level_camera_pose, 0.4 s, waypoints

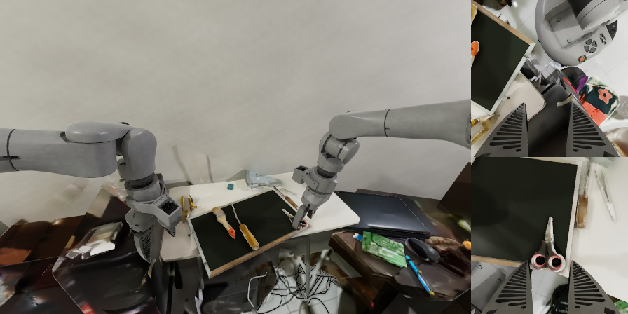R 261 566 511, -7 99 10, 82 0 58, 76. L -216 497 353, -3 100 4, -49 2 -87, 81. Base. Camera 616, 0 50 87, 100 -1 0
R565641378493599510582500558076 L446624338497600504451502413081 B500500500

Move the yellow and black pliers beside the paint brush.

R568637377492599510584501554077 L448625338497600501446500416082 B500500498
